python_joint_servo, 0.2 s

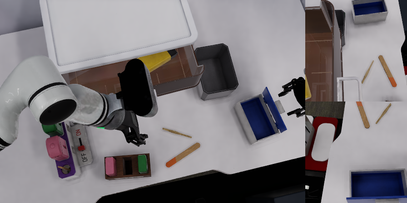R joints 28 79 -91 -43 73 90 -114, 312 -372 152, -4 32 -95, 99 13 0, 49. L joints -69 -81 130 90 -86 -73 22, 316 25 261, 1 -34 -94, -100 -3 0, 56. Camera 159 27 978, 27 -6 -96, -21 -98 0
right.servo_j([0.496, 1.378, -1.588, -0.752, 1.271, 1.575, -1.996])
right.gripper.move(0.049)
left.servo_j([-1.206, -1.419, 2.277, 1.563, -1.507, -1.275, 0.390])
left.gripper.move(0.056)

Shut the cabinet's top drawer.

right.gripper.move(0.050)
left.servo_j([-1.221, -1.433, 2.269, 1.478, -1.525, -1.276, 0.457])
left.gripper.move(0.057)
